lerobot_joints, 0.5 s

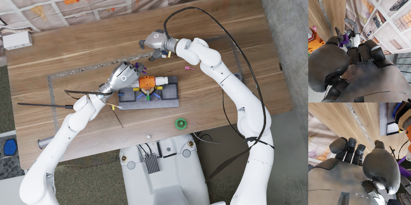R joints 23 -35 -82 -63 -5 17 30, 708 -39 237, -3 22 -98, -95 -31 -4, 49, tips -55 -130 241, -52 -191 240, -11 -127 172, 11 -127 167, 23 -134 139. L joints -18 58 88 -100 46 -8 24, 629 18 311, 68 -30 -67, 41 -60 69, 9, tips -65 154 216, -67 174 219, -32 148 127, -13 151 125, 2 166 111. Camera 290 20 1384, 16 -3 -99, -21 -98 0
{"right_j1.pos": 23.2, "right_j2.pos": -34.5, "right_j3.pos": -82.0, "right_j4.pos": -62.8, "right_j5.pos": -4.8, "right_j6.pos": 17.2, "right_j7.pos": 30.2, "right_grip.pos": 51, "right_thumb_x.pos": -54.9, "right_thumb_y.pos": -129.6, "right_thumb_z.pos": 240.7, "right_index_x.pos": -52.0, "right_index_y.pos": -190.9, "right_index_z.pos": 240.3, "right_middle_x.pos": -10.8, "right_middle_y.pos": -127.2, "right_middle_z.pos": 172.5, "right_ring_x.pos": 10.7, "right_ring_y.pos": -126.6, "right_ring_z.pos": 166.7, "right_little_x.pos": 22.8, "right_little_y.pos": -133.9, "right_little_z.pos": 139.4, "left_j1.pos": -17.8, "left_j2.pos": 58.0, "left_j3.pos": 87.8, "left_j4.pos": -100.0, "left_j5.pos": 45.6, "left_j6.pos": -7.6, "left_j7.pos": 24.4, "left_grip.pos": 10, "left_thumb_x.pos": -65.4, "left_thumb_y.pos": 154.4, "left_thumb_z.pos": 216.4, "left_index_x.pos": -67.0, "left_index_y.pos": 173.6, "left_index_z.pos": 218.6, "left_middle_x.pos": -32.0, "left_middle_y.pos": 147.9, "left_middle_z.pos": 127.4, "left_ring_x.pos": -13.1, "left_ring_y.pos": 150.7, "left_ring_z.pos": 125.4, "left_little_x.pos": 1.9, "left_little_y.pos": 165.8, "left_little_z.pos": 111.3}

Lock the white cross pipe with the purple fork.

{"right_j1.pos": 23.2, "right_j2.pos": -34.5, "right_j3.pos": -82.0, "right_j4.pos": -62.8, "right_j5.pos": -4.8, "right_j6.pos": 17.2, "right_j7.pos": 30.2, "right_grip.pos": 52, "right_thumb_x.pos": -54.7, "right_thumb_y.pos": -130.0, "right_thumb_z.pos": 240.6, "right_index_x.pos": -51.7, "right_index_y.pos": -190.1, "right_index_z.pos": 240.3, "right_middle_x.pos": -10.8, "right_middle_y.pos": -127.2, "right_middle_z.pos": 172.5, "right_ring_x.pos": 10.7, "right_ring_y.pos": -126.6, "right_ring_z.pos": 166.7, "right_little_x.pos": 22.8, "right_little_y.pos": -133.9, "right_little_z.pos": 139.4, "left_j1.pos": -22.8, "left_j2.pos": 61.1, "left_j3.pos": 88.6, "left_j4.pos": -108.6, "left_j5.pos": 63.0, "left_j6.pos": -8.4, "left_j7.pos": 21.6, "left_grip.pos": 0, "left_thumb_x.pos": -65.4, "left_thumb_y.pos": 154.3, "left_thumb_z.pos": 216.4, "left_index_x.pos": -67.0, "left_index_y.pos": 173.5, "left_index_z.pos": 218.6, "left_middle_x.pos": -32.0, "left_middle_y.pos": 147.9, "left_middle_z.pos": 127.4, "left_ring_x.pos": -13.1, "left_ring_y.pos": 150.7, "left_ring_z.pos": 125.3, "left_little_x.pos": 1.9, "left_little_y.pos": 165.8, "left_little_z.pos": 111.3}
